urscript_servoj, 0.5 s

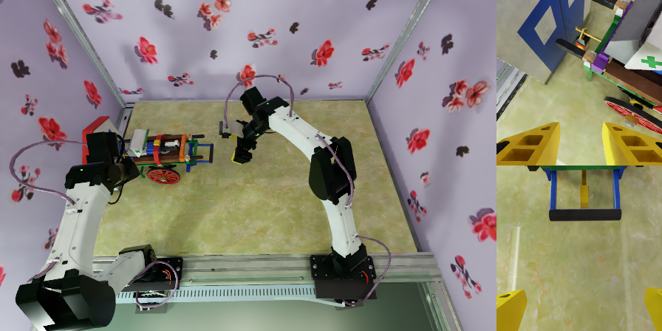R joints 34 128 116 -58 -30 -53, 386 37 135, -2 58 -81, 100 2 0, 93. L joints 7 61 54 -50 -12 -19, 262 378 188, 49 29 -82, 52 -86 1, 33. Camera -106 -5 847, 50 -1 -86, -1 -100 0
servoj([0.5911, 2.2276, 2.0188, -1.0088, -0.5252, -0.9308]) # right
rq_move(3) # right
servoj([0.1205, 1.0567, 0.9458, -0.8782, -0.2157, -0.3344]) # left
rq_move(166) # left

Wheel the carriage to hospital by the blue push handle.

halt
